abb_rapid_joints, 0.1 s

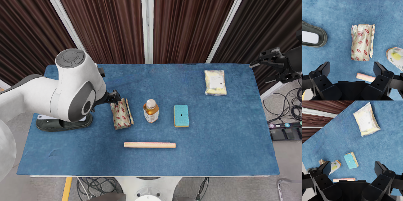R joints -74 13 55 -109 21 113 -52, 569 -373 320, 13 48 -87, -33 -80 -50, 85. L joints -43 -9 37 -144 7 136 -76, 452 201 198, 0 0 -100, 33 -94 0, 85. Camera 199 -8 883, 39 3 -92, 6 -100 -1
T_ROB_R: MoveAbsJ [-74.2,13.1,55.0,-109.4,21.0,112.5,-52.4], vmax, fine, tool0;
T_ROB_R: g_MoveTo 84.7;
T_ROB_L: MoveAbsJ [-43.4,-8.8,37.4,-143.7,7.5,136.4,-76.0], vmax, fine, tool0;
T_ROB_L: g_MoveTo 85.0;

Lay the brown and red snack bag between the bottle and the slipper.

T_ROB_R: g_MoveTo 84.5;
T_ROB_L: MoveAbsJ [-43.2,-8.8,37.4,-143.6,7.8,136.2,-76.2], vmax, fine, tool0;
